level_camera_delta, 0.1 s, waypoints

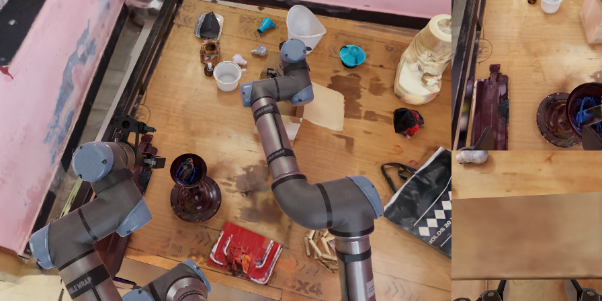R 221 1219 866, 6 95 30, 98 0 -19, 60. L -222 953 438, 11 89 44, 97 0 -23, 87. Camera 1363, 0 90 43, 100 0 0

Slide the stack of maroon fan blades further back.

R499495489499499500501
